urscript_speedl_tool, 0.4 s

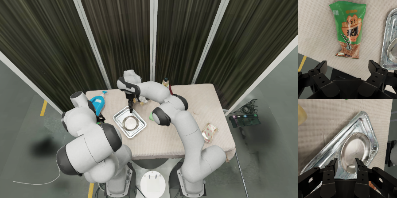R -153 1150 617, 1 79 -61, 2 -61 -79, 36. L -374 1066 430, 15 96 -22, 82 0 57, 85. Camera 1224, -1 85 53, 100 1 0

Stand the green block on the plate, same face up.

speedl(in_tool([0.079, 0.032, -0.013, 0.28, 0.19, -0.55]), a=5) # right
rq_move(33) # right
speedl(in_tool([0.000, 0.000, 0.000, 0.00, 0.00, 0.00]), a=5) # left
rq_move(0) # left
